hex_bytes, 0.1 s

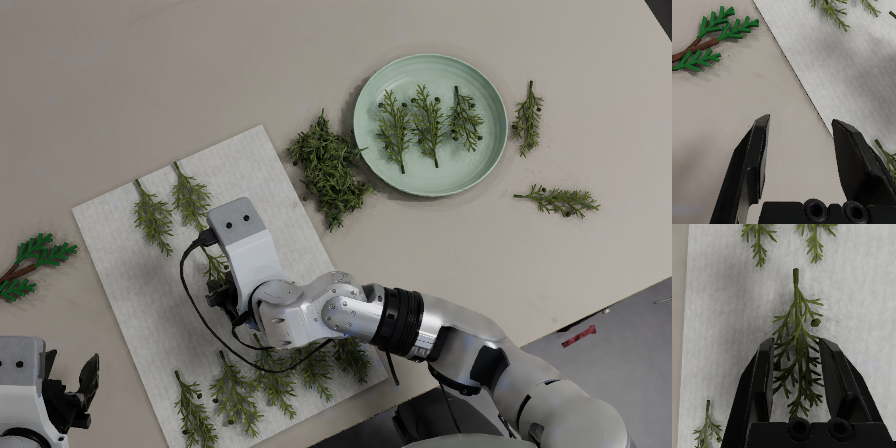R -129 883 200, -50 78 38, 83 29 48, 29. L -282 838 105, 7 67 74, 100 -1 -9, 41. Camera 926, 0 96 29, 100 0 0

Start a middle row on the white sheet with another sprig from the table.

7FE7E98137DE8037F7FFF8008008008008008007DA
